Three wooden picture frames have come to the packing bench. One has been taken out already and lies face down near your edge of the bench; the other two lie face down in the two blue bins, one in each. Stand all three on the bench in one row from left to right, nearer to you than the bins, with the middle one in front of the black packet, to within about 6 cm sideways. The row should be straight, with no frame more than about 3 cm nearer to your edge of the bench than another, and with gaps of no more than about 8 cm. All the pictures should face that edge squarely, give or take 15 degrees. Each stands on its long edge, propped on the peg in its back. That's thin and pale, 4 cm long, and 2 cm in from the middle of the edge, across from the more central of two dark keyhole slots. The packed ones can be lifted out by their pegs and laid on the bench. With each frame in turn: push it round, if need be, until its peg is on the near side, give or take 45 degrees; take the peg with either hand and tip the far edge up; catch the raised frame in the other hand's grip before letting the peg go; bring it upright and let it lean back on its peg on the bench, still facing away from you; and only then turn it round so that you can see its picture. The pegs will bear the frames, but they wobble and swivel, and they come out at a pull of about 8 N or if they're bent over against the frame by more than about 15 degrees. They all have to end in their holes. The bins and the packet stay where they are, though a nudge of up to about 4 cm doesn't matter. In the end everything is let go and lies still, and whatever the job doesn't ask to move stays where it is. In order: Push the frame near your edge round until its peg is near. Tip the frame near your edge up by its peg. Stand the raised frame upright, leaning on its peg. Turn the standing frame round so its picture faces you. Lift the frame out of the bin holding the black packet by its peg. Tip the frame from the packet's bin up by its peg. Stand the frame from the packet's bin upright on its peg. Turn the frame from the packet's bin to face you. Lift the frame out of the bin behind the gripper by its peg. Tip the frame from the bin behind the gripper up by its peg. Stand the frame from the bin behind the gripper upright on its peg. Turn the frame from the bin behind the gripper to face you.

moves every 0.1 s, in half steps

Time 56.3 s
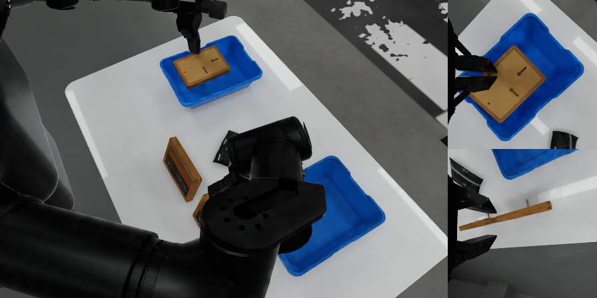C561 R494691326443582503420446475049e503588265 L473703462507600498473500404007e397619434

R497488522510534526495 L480464462499478498495
R496488520511534528495 L474482460499474498495
R494490521513534527495 L477492461499478498495
R495492518512534525500 L481494468499482498495
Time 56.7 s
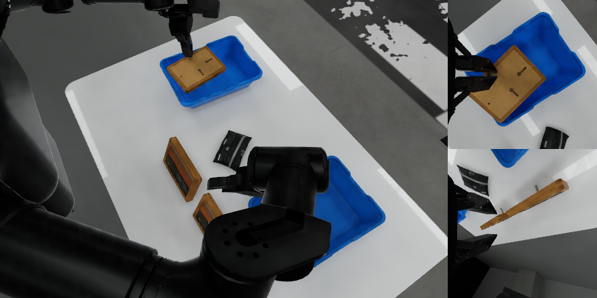C561 R492688330431568525428432488045e502592260 L468700454508600499488500401007e393621434

R493492517512532525500 L486494475499484498495
R490492516510532526500 L486492482502482499495
R488494514510534526500 L483484487504480501495e493444530
R490494516512534525500 L477484482502478499495e488462523
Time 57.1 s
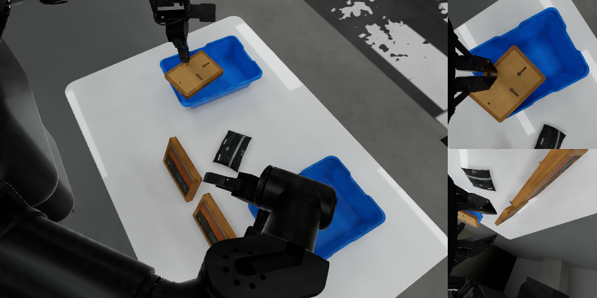C561 R489685335428552546440420496044e500597255 L465701449508600500497500400007e391617437

R490496514512532525495 L476486478502476499495e483480514
R487498513510532526495 L477488480502476499495
R485498511510532526495 L481490479500478500495
R484500509510532526500 L478498478498480501495
